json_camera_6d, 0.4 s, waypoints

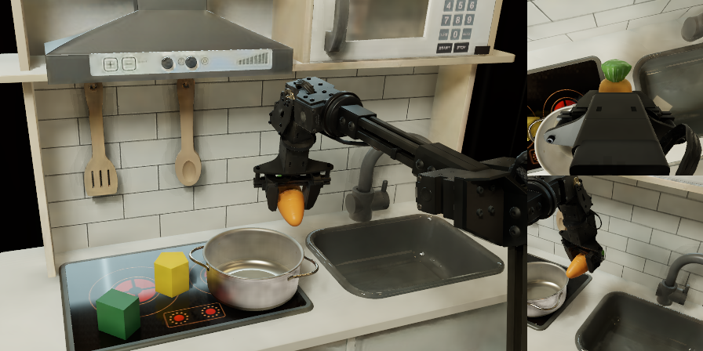R 34 30 735, -6 76 64, 99 -4 14, 36. Camera 396, 3 -92 -39
{"arm": {"position": [0.034, 0.030, 0.735], "rotation": [-0.135, -0.646, 0.751, 0.989, -0.041, 0.142], "gripper": 0.036}}

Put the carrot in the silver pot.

{"arm": {"position": [0.011, 0.038, 0.682], "rotation": [-0.289, -0.620, 0.729, 0.957, -0.179, 0.227], "gripper": 0.026}}
